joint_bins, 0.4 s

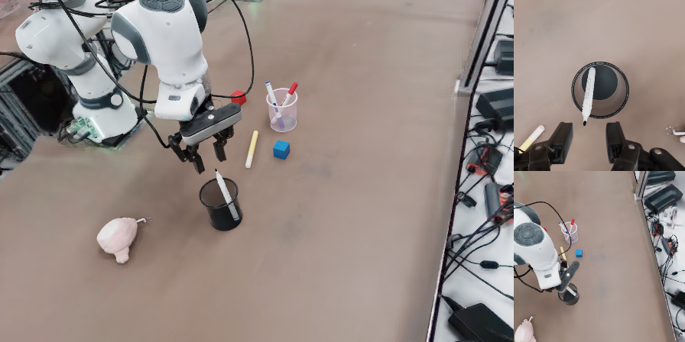R joints -3 1 -15 -134 -1 135 14, 481 -153 160, 0 -1 -100, -50 -86 1, 37. Camera 883 -596 744, -37 57 -74, 90 43 -12

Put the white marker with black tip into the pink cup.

132 146 128 130 137 144 148 143
